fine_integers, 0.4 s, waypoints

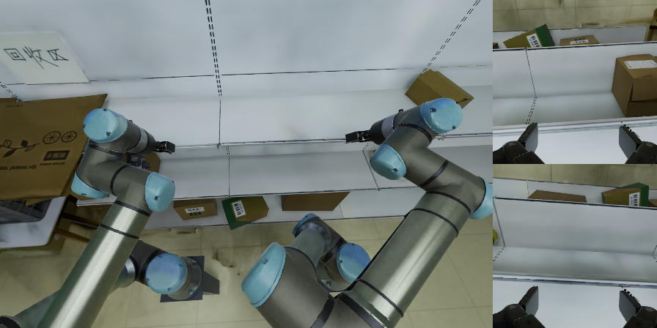R 375 -374 1153, 49 3 -87, -5 100 1, 88. L 380 343 1133, 44 2 -90, 5 100 5, 88. Camera -87 43 1757, 53 -2 -85, -5 -100 -1
37514,-37429,115252,-639,26247,295,8760,38011,34341,113329,791,26898,470,8760

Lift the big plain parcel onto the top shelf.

38487,-44388,102663,-2562,25589,469,8760,39365,25676,99895,2736,26830,1046,8760
